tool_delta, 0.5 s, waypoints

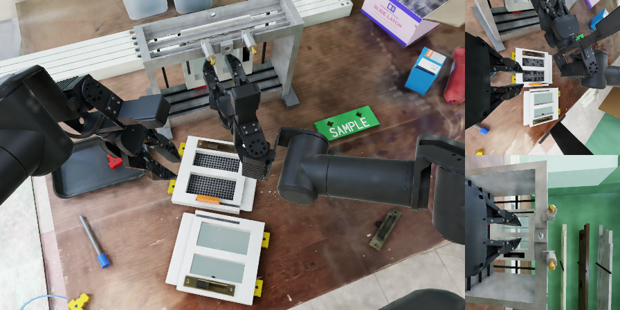R -25 621 541, -31 1 95, 95 0 31, 35. L -122 670 310, 49 87 -8, -17 0 -99, 32. Camera 783, 0 89 45, 100 0 0

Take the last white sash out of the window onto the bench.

R502501524500500500499 L500500500500500500501
